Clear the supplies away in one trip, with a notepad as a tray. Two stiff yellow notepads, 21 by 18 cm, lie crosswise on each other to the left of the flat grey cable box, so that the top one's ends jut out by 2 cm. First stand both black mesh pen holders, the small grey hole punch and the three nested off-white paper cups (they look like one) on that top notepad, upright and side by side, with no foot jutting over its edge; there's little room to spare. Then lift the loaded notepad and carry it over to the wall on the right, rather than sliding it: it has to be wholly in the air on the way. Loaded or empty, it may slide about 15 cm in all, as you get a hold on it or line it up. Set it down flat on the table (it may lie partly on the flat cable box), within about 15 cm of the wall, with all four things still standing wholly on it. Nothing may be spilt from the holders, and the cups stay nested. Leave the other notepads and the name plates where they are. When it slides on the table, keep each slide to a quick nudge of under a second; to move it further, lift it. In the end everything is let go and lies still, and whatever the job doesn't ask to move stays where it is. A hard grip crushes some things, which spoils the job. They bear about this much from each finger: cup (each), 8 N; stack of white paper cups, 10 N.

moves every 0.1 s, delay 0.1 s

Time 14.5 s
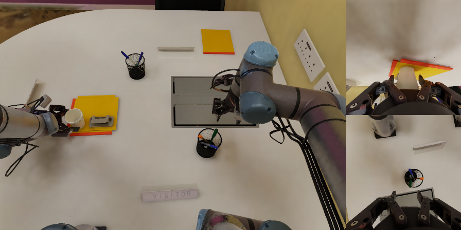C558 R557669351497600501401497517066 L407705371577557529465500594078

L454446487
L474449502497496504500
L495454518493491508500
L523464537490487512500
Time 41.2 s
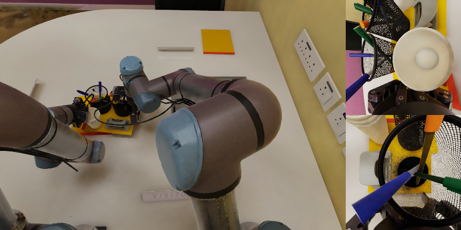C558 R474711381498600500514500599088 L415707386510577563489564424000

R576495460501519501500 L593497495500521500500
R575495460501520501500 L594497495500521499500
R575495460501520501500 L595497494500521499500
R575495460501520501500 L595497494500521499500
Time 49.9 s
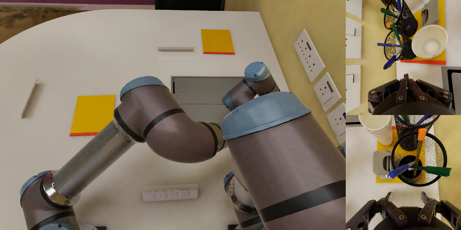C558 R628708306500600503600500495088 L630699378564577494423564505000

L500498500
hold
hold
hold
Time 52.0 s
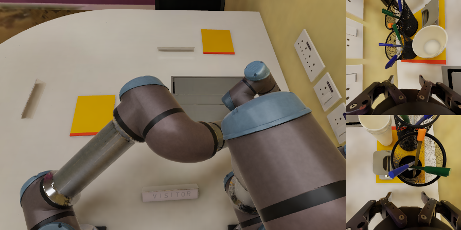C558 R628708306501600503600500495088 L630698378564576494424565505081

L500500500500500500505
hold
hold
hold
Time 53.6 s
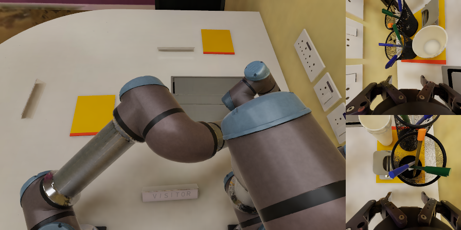C558 R628708306501600503600500495088 L630698378564576494424565505087

done
